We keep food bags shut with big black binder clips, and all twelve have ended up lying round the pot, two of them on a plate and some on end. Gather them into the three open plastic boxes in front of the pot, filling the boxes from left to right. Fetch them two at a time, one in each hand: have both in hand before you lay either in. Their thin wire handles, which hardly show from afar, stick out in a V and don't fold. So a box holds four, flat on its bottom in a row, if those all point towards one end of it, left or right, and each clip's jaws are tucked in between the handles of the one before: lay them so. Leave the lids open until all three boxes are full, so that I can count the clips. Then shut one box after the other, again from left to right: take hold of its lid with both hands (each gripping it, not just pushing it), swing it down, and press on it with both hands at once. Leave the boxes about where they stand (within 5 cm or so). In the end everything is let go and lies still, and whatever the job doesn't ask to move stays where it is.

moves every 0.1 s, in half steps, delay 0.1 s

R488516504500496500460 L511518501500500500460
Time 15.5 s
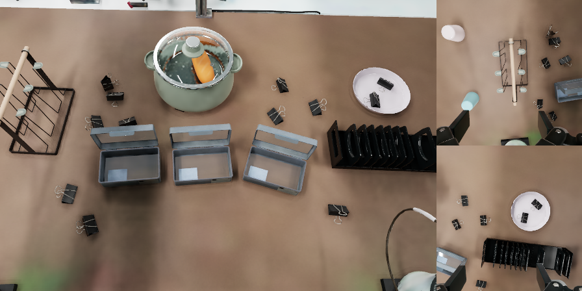C563 R619604392499600503599500513088e633542272 L375600385498599488599501489087e369544276

R476534509500492500460 L525536503501500502460
R464550513503486500460 L538554506502498503460
R464552513506480501465 L537554504502498506467
R466550512507474499474 L534554504502498506476
R466552512506472501483 L535554506504496505486
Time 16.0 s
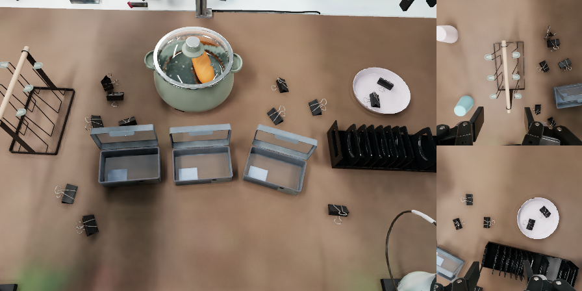C563 R612615395499600504597500526055e632542273 L383610386495599489599503490051e370544276

R464552513504474499493 L535556508504496505500
R463552514504474499500 L533556507502498506500
R463550514506472498500 L536554507502498506500
R467550513507472499500 L536554507502498506500
R467552513507474499500 L535554506504498505500
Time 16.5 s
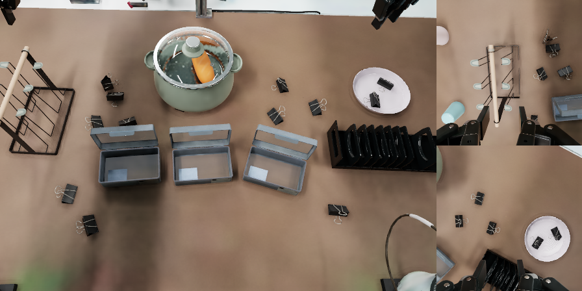C563 R602629398498600508586497551043e630543276 L392625388491599490599508492042e372545278

R464552513506474498500 L536556507504496505500
R461552513506472498500 L535556508502496506500
R463550514506472498500 L535554508502498506500
R466552514506474498500 L535554508504498505500
R466550514506474495500 L535554506504498505500
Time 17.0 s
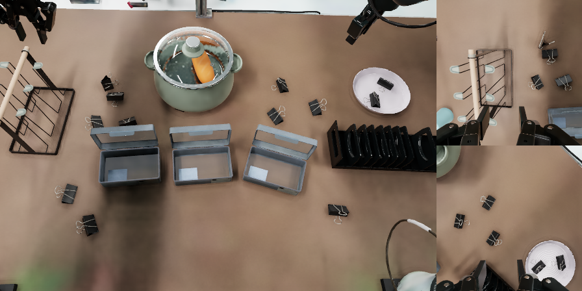C563 R592643401497599513570493571043e627545281 L402640389487599492599513495042e374547284

R464552513506472495500 L535554506502498506500
R464550513506474498500 L537554509502498506500
R466550514506474498500 L536554510504496505500
R466550514506474495500 L536554507504496505500
R463552514506474495500 L535554508502498506500
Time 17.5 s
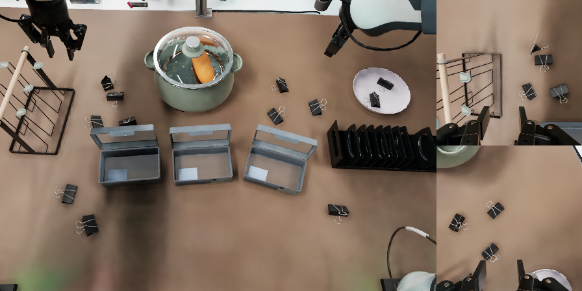C563 R582658405497598518547486587043e623549289 L413656391482598494598517498042e377552291

R463552514506472495500 L536554507503498508500
R467550516506472495500 L536552510505498506500
R464548516506474495500 L536552507504498505500
R464548516506474495500 L535552508504498505500
R466548514505476496500 L534552511504498505500
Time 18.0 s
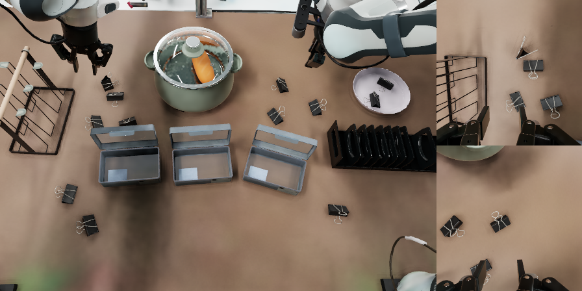C563 R572672408497597522522479595043e619554297 L423671392478597496597522500042e381557299

R480528510504486499500 L521530507
R486518508505484496500 L512520506501498504500
R487516506505476493500 L511518507502496506500
R481524505506474495500 L519526505502496506500
R483524511506474495500 L517524505504498505500
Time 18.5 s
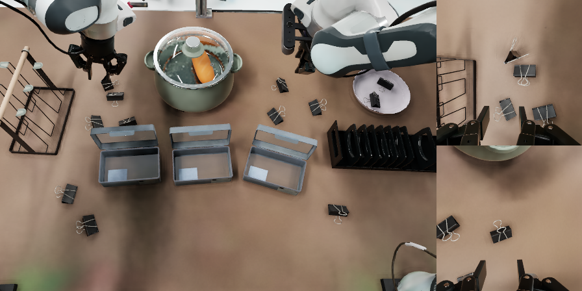C563 R567678409496597525504475597043e617557301 L428678392474597497597526502042e384562304

R489516509506478495500 L508514507
R488512504505482496500 L508514504502498503500
R491510505503486498500 L508516504
R497508502502494499500 L505508503
R495506504502496499500 L504504505501500502500
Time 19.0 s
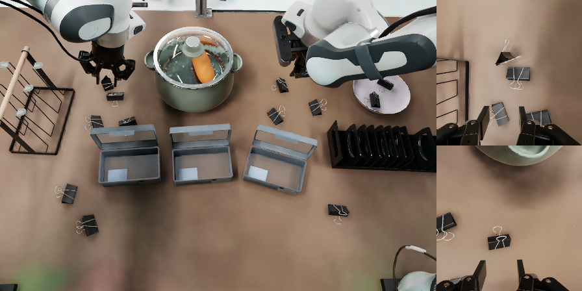C563 R564683411495596528486472595043e616560304 L431683393472596498596528503042e387565306

R492508503 L505506503
R491510505502496499500 L507512502
R492510506 L505512503501498502500
R497504505 L501506504
L502500503
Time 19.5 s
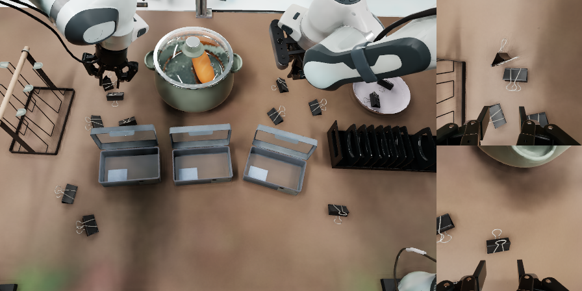C563 R563685411495596528484471594043e615561305 L432685393471596498596529504042e388566307

hold
hold
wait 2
R495514504500496500500 L493518511
R489530509 L488538520
R484548512 L489556524
